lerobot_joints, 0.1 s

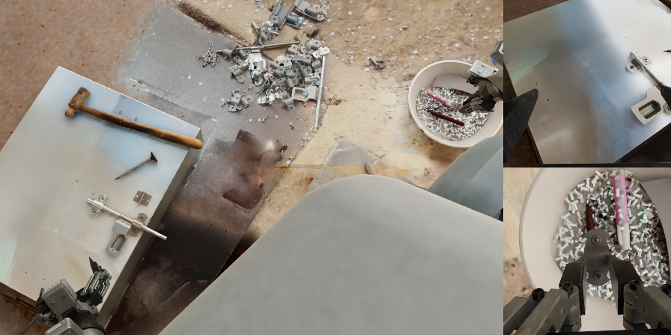R joints -55 6 -59 55 83 13 -33, 115 -713 112, 24 7 -97, 24 -97 -2, 19. L joints 93 -77 -28 -116 -10 30 1, 412 203 231, 80 -12 -59, -14 -99 1, 101. Camera 88 17 1200, 23 -22 -95, -68 -73 0
{"right_j1.pos": -54.9, "right_j2.pos": 5.9, "right_j3.pos": -59.5, "right_j4.pos": 54.7, "right_j5.pos": 82.7, "right_j6.pos": 13.0, "right_j7.pos": -33.1, "right_grip.pos": 19, "left_j1.pos": 92.8, "left_j2.pos": -76.5, "left_j3.pos": -28.0, "left_j4.pos": -115.5, "left_j5.pos": -10.2, "left_j6.pos": 29.5, "left_j7.pos": 1.1, "left_grip.pos": 100}

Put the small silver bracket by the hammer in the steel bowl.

{"right_j1.pos": -56.4, "right_j2.pos": 9.2, "right_j3.pos": -60.1, "right_j4.pos": 46.4, "right_j5.pos": 85.0, "right_j6.pos": 14.2, "right_j7.pos": -37.0, "right_grip.pos": 0, "left_j1.pos": 92.8, "left_j2.pos": -76.5, "left_j3.pos": -28.0, "left_j4.pos": -115.5, "left_j5.pos": -10.2, "left_j6.pos": 29.5, "left_j7.pos": 1.1, "left_grip.pos": 100}
